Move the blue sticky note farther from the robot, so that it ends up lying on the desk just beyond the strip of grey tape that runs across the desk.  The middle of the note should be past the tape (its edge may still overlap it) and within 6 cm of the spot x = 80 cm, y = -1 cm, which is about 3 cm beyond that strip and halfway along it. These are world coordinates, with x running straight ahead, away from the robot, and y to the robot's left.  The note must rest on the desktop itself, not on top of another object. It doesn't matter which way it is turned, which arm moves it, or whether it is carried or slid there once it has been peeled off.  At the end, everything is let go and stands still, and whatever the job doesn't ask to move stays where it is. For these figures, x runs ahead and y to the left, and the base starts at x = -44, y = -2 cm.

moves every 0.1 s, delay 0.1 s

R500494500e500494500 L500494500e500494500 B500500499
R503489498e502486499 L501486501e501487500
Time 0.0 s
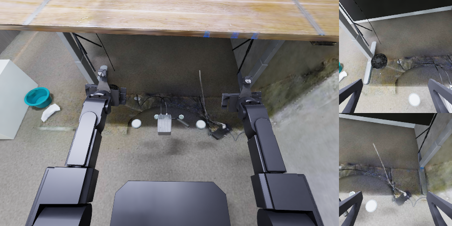C560 R574631345507556583599487500099e579606228 L440628350494551586599515498099e431605231

R503482498e502479499 L501479500e501480500
R502476498e501474499 L501474500e501474500
R501471499e501469499 L501469500e501470500
R501467499e500465499 L501465501e501466500
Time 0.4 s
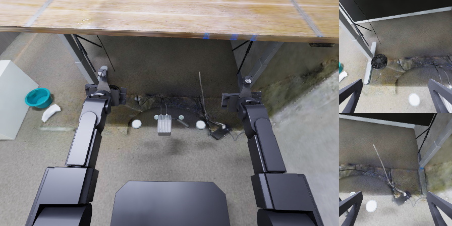C560 R574631345507556582599487500099e579606228 L440628350494551586599515498099e431605231

R500463499e500462499 L501462501e501462500
R500459500e499458499 L501458501e501458500
R500458501e499454500 L501457501e501454499
R501459501e499450499 L501458501e503451499
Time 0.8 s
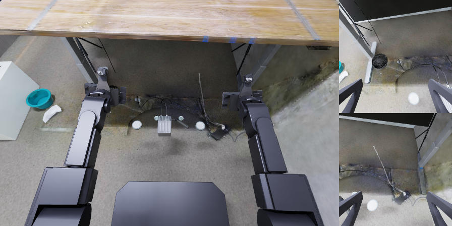C560 R573628345507557582599488500099e579606228 L440625349493553585599515498099e431605232

R502459500e499446499 L502458501e504447499
R502458500e498442499 L502457502e505443499
R502458501e497439499 L501456502e506439499
R501458501e495435498 L501455503e507436499
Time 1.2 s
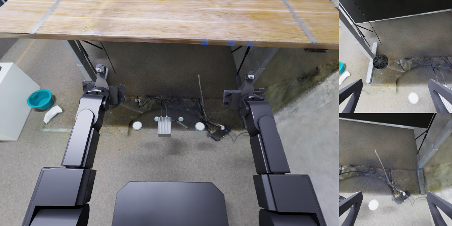C560 R573625345507557582599488500099e580606228 L440622349493553585599515498099e430605232

R502465502e494439498 L501462503e508439499
R502470502e493442498 L501468504e510443499
R502469501e493438498 L501468503e510439498
R502472501e493441498 L501470502e510442498
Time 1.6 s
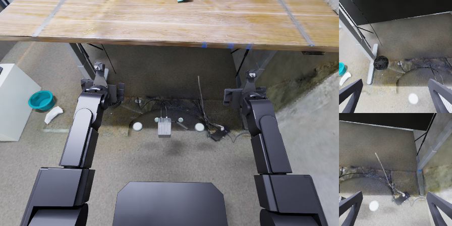C560 R573623345507556582599488500099e581605228 L440620349493552585599515498099e429605232

R502469501e493437498 L501466503e510438498
R502472501e493440498 L501470502e510441498
R502467501e493436498 L501466503e510437498
R502470501e493439498 L501469503e510440498
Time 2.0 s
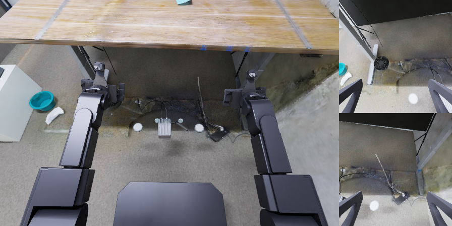C560 R573624345507557582599488500099e581605228 L440620349493552585599515498099e429605232

R502473502e493442498 L501471503e510443498
R502470501e493438498 L501468503e510439498
R503473501e493441498 L501470502e510442498
R502469501e493437498 L501466503e510438498
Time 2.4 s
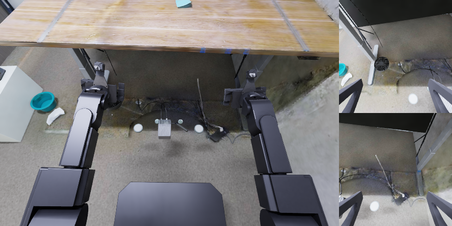C560 R573623345507556582599488500099e581605228 L440620349493552585599515498099e429605232

R503472501e493440498 L501470502e510441498
R502468501e493436498 L501465503e510437498
R503471501e493439498 L501469503e510440498
R502473502e492442498 L501471503e510443498
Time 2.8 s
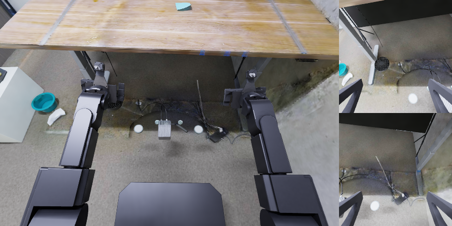C560 R573623345507557582599488500099e581605228 L440620349493553585599515498099e429605232

R503470501e492438498 L501468503e510439498
R502473501e492441498 L501470502e510442498
R502469501e492437498 L501466503e510438498
R502472501e492440498 L501470502e510441498
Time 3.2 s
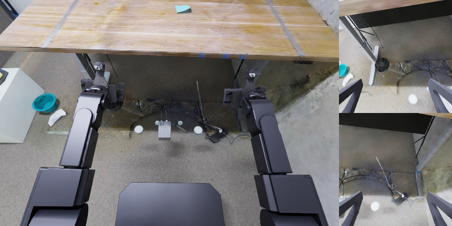C560 R573623345507556582599488500099e581605228 L440620349493552585599515498099e429605232

R503468501e492436498 L501466503e510437498
R503471501e492439498 L501469503e510440498
R503473502e492442498 L501471503e510443498
R503470501e492438498 L501468503e510439498
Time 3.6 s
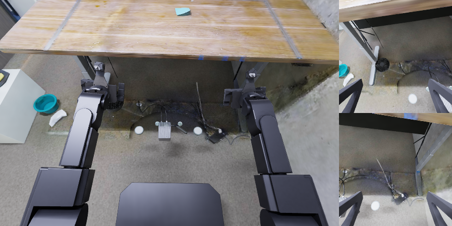C560 R573623345507557582599488500099e581605228 L440620349493552585599515498099e429605232

R502473501e492441498 L501470502e510442498
R502469501e492437498 L501466503e510438498
R502472501e492440498 L501470502e510441498
R502470501e492438498 L501468503e510439498
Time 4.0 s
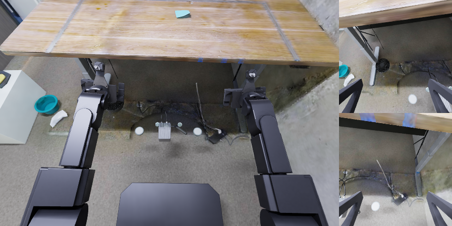C560 R573623345507557582599488500099e581605228 L440620349493552585599515498099e429605232

R503473501e492441498 L501471503e510442498
R503476501e492444498 L501474503e510445498
R503479501e492447498 L501477502e510448498
R502483500e492450498 L500480502e510451498
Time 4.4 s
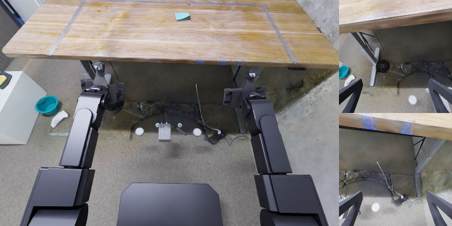C560 R573623345507556583599488500099e581605228 L440620349494551586599515498099e429605232

R502484499e493453498 L500482501e509454498
R503484499e494456498 L500483500e508456498
R502484499e494459498 L501482501e508459498
R502484499e494462498 L501483500e508462498
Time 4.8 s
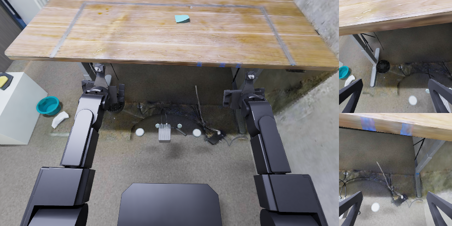C560 R574626345507556583599487500099e581605228 L440622349494551586599515498099e429605232

R501484500e495464499 L500484500e507465498
R500483500e495467499 L499483500e505467498
R499484499e496470499 L500484499e504470499
R498483500e496473499 L501484499e504473499
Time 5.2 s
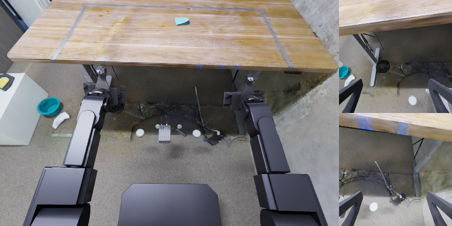C560 R575629345508556582599486500099e581605228 L440625350493551586599515499099e430605232

R497484500e496476500 L500484500e503476499
R497484500e496479500 L500484500e502478500
R498484500e498481500 L500484500e501481499
R499486501e498484500 L500486500e500484499
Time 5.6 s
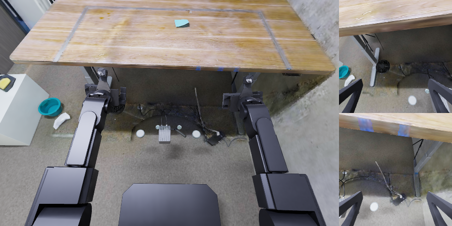C560 R575631345508556582599487500099e580606228 L440627350493552585599515499099e431605232

R499489500e499487500 L500488500e500487500
R499492500e499490500 L500491500e500490500
R499494500 L500494500
R499496501 L501496501
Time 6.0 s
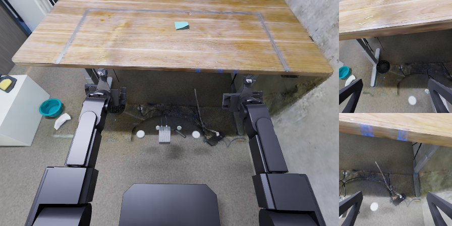C560 R575631345508557582599487500099e580606228 L440627350493552585599515499099e431605232

R499498501
R499498501
R499498501
R499498501
hold
R495494499498503507490 L500496500
R491488497496506514490 L500492500
R484478496497508518485 L500486500
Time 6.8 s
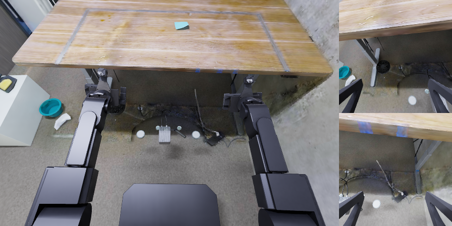C560 R574631344507561579600492498092e579606228 L440627350493552585599515499099e431605232

R481473497497508518490 L500482501
R479469498498507517485 L500479501
R478466498499508517490 L500478501
R475464498499508517485 L499475502
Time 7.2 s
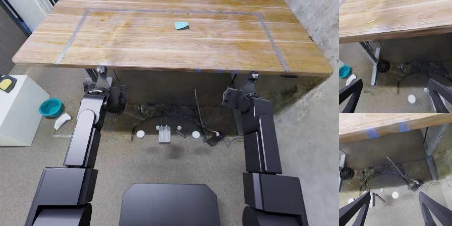C560 R567625340500569573598516485072e569608228 L441623349493553585599515499099e431605232

R472465497499507518490 L498473502
R471466497499508518485e478500510 L497471503
R472468496498508517490e483499510 L497469504503500500500
R468470496499505516485 L497470504
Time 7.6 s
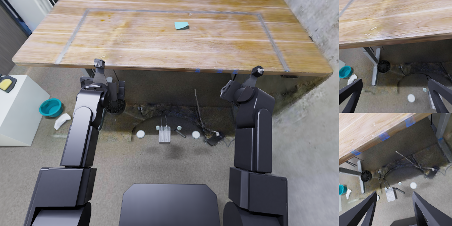C560 R557615336491573567586539469049e556609231 L441615348493554584599515498099e431605233

R465470496499506518490 L498470504503500500500
R466474495498507518485e481497511 L497472503
R475477498499507514490e494497511 L497475503
R482482500500501508495 L497480503
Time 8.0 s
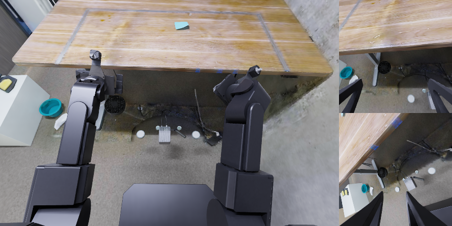C560 R545609333480573565571556458032e549608233 L441609349493553584599515499099e430605234

R488486500500503508490 L497482503
R489488499499504509490e504498508 L498484502
R486488499499503510495e507498509 L497484503
R488487502501501505500 L497485503
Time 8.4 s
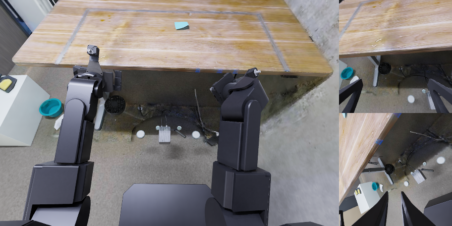C560 R539606331474573563560564452019e548608235 L441605349493553585599515499099e430604235

R499490503 L497488502
R497492502500502504500e516499509 L497489502
R497492501499503507500e519499510 L497489502
R498490502500501504500 L497488502
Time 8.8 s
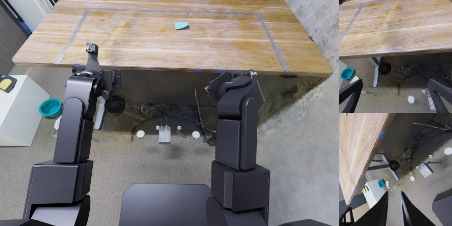C560 R534605331469572562553567448019e549607237 L441603349493553585599515499099e430604236

R498490501500503506500 L498487502
R496492502500502505500e511498508 L498488502
R498493502501501503500e513498507 L498490502
R502492504503499498500 L498491503
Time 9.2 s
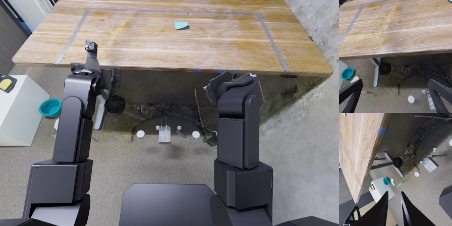C560 R532604330465571561546570445019e552607239 L441602349493553585599515499099e430604236

R506494503 L497492502
R504495502 L497492502
R504495502 L498495501
R504496502 L499497501
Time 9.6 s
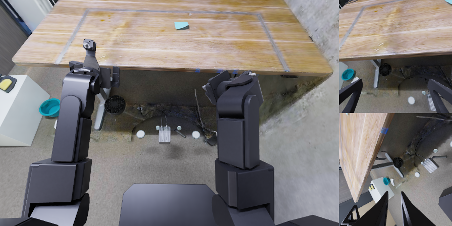C560 R533603330466570562546570446019e553607240 L441601349493552585599515499099e429604237

R503497502 L500498501
R502498501
hold
hold
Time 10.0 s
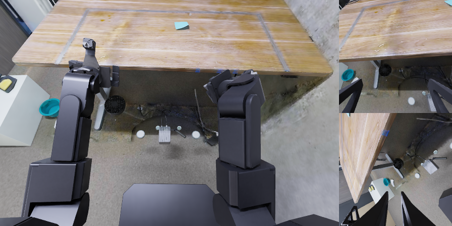C560 R534603331466570563547570446019e553607240 L441600350493551586599515499099e429604237

hold
B505500499
B510500500
B515500500
B518500500
B519500500
B520500500
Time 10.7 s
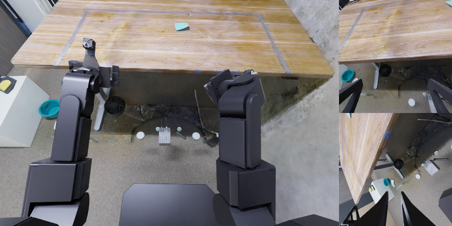C560 R534603331466570563546570446019e554607240 L441600350493551586599515499099e429604237

B520500500
B520500500
B520500500
B520500500
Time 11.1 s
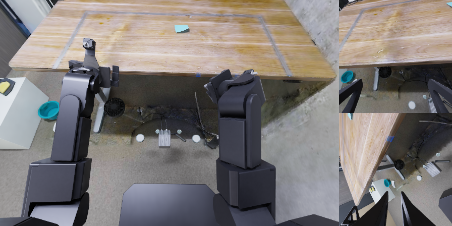C560 R534603331466570563546570446019e554607240 L441600350493551586599515499099e429604237

B520500500
B520500500
B520500500
B519500500
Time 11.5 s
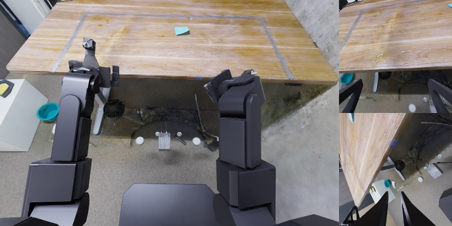C560 R534603331466570563546570446019e554607240 L441600350493551586599515499099e429604237

B519500500
B519500500
B520500500
B520500500
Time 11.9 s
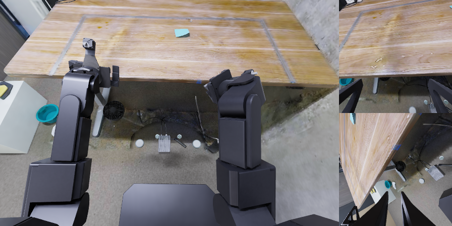C560 R534603331466570563546570446019e554607240 L441600350493551586599515499099e429604237

B520500500
B520500500
B520500500
B520500500
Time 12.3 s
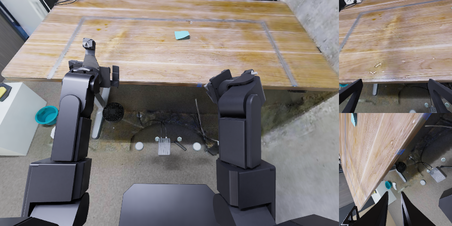C560 R534603331466570563546570446019e554607240 L441600350493551586599515499099e429604237

B520500500
B520500500
B520500499
B519500500
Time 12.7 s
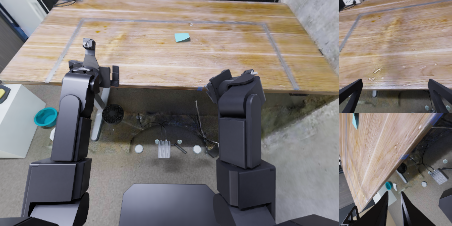C560 R534603331466570563546570446019e554607240 L441600350493551586599515499099e429604237

B519500500
B519500500
B520500500
B520500500
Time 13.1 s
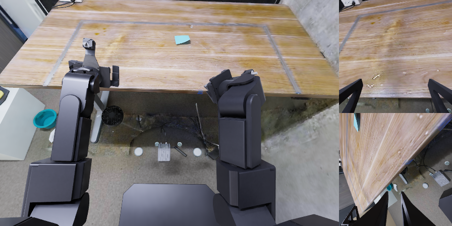C560 R534603331466570563546570446019e554607240 L441600350493551586599515499099e429604237

B520500500
B520500500
B520500500
B520500500
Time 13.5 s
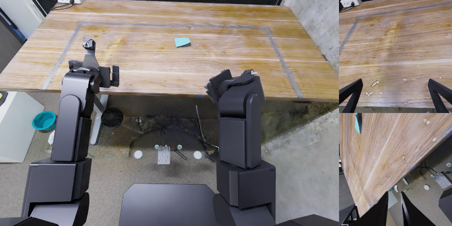C560 R534603331466570563546570446019e554607240 L441600350493551586599515499099e429604237

B520500500
B520500500
B520500500
B519500500
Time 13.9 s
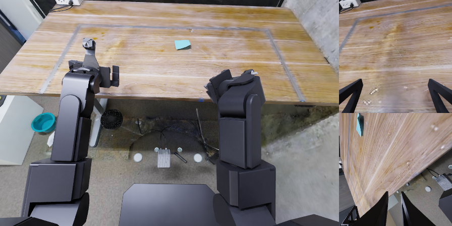C560 R534603331466570563546570446019e554607240 L441600350493551586599515499099e429604237

B519500500
B519500500
B520500500
B520500500
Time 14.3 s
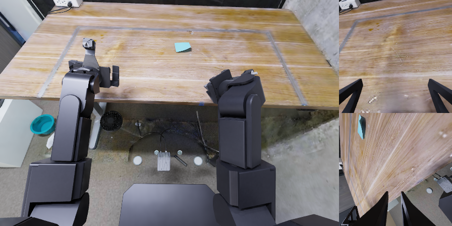C560 R534603331466570563546570446019e554607240 L441600350493551586599515499099e429604237

B520500500
B520500500
B520500500
B520500500
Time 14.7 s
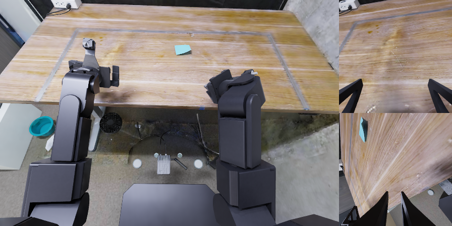C560 R534603331466570563546570446019e554607240 L441600350493551586599515499099e429604237

B520500500
B520500500
B520500500
B519500500
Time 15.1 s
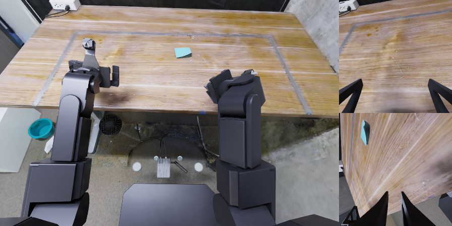C560 R534603331466570563546570446019e554607240 L441600350493551586599515499099e429604237

B519500500
B519500500
B520500500
B520500500
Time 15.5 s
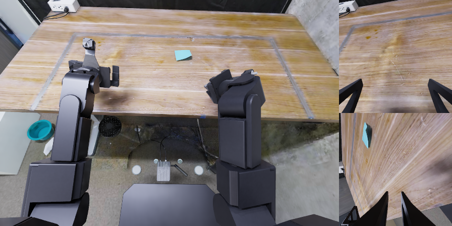C560 R534603331466570563546570446019e554607240 L441600350493551586599515499099e429604237

B520500500
B520500500
B520500500
B520500500
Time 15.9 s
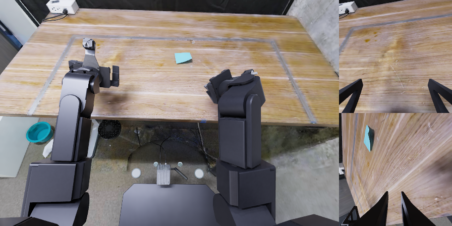C560 R534603331466570563546570446019e554607240 L441600350493551586599515499099e429604237

B520500500
B520500500
B520500500
B519500500
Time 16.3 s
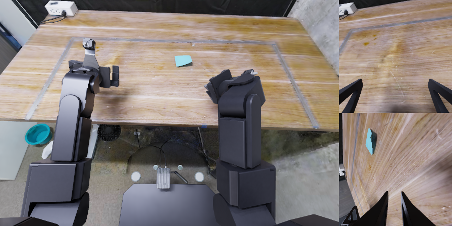C560 R534603331466570563546570446019e554607240 L441600350493551586599515499099e429604237

B519500500
B519500500
B520500500
B520500500
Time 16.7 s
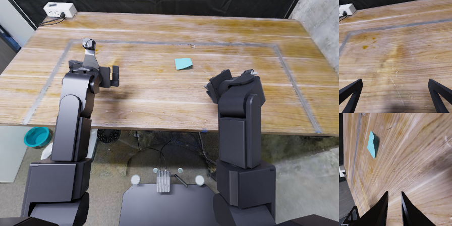C560 R534603331466570563546571446019e554607240 L441600350493551586599515499099e429604237

B520500500
B520500500
B520500500
B520500500
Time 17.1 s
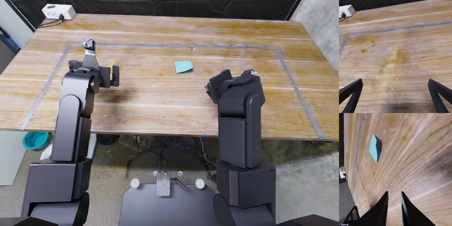C560 R534603331466570563546571446019e554607240 L441600350493551586599515499099e429604237

B520500500
B520500500
B520500500
B520500500
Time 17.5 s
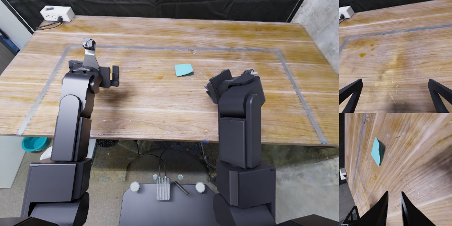C560 R534603331466570563546571446019e554607240 L441600350493551586599515499099e429604237

B520500500
B519500500
B519500500
B519500500
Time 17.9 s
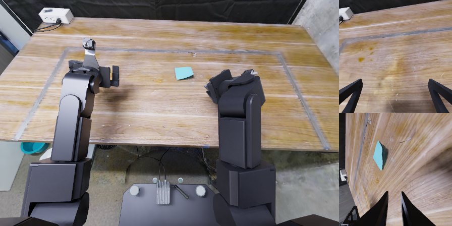C560 R534603331466570563546571446019e554607240 L441600350493551586599515499099e429604237

B520500500
B520500499
B520500500
B520500500
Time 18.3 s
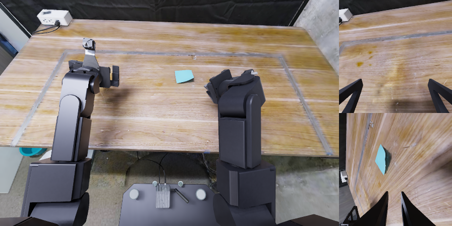C560 R534603331466570563546571446019e554607240 L441600350493551586599515499099e429604237

B520500500
B520500500
B520500500
B520500500
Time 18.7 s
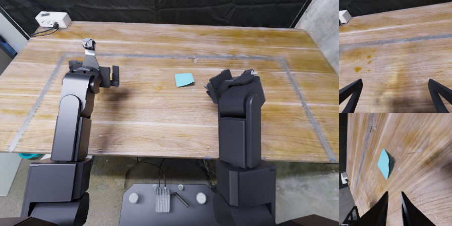C560 R534603331466570563546571446019e554607240 L441600350493551586599515499099e429604237

B515500500
B509500500
hold
hold
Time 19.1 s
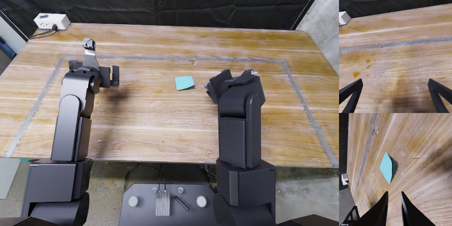C560 R534603331466570563546571446019e554607240 L441600350493551586599515499099e429604237

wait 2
R494509510
R489518521
R487520517496499501500e501497512
R482520515496499502500e502496513
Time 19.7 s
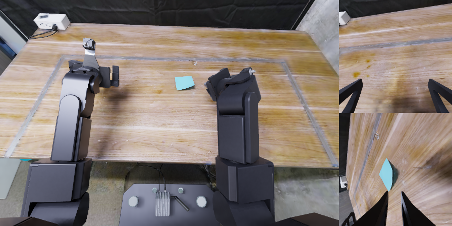C560 R534606336468570564547571447019e553607241 L441600350493551586599515499099e429604237

R484517517
R489520515
R489515508497499501500
R491512507e506497509
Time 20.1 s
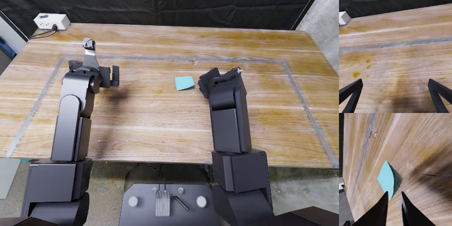C560 R530612342468571563548569447019e553606245 L441600350493551586599515499099e429604237

R488509508e507497509
R492509508
R497509506
R496509505
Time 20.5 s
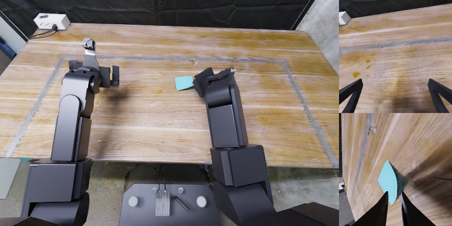C560 R526615345467570563547570447019e554605248 L441600350493551586599515499099e429604237

R496506503e508498505
R495505503e510497506
R499504504
R496506504
